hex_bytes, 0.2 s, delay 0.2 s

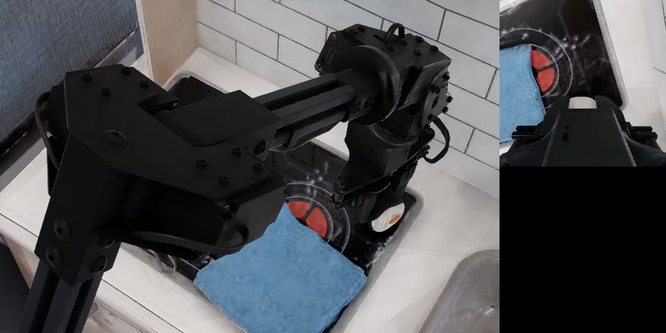R 107 562 366, -1 100 1, 81 0 58, 25. Camera 601, 0 82 58, 100 0 0

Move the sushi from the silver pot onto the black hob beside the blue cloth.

8088197F8800800800000
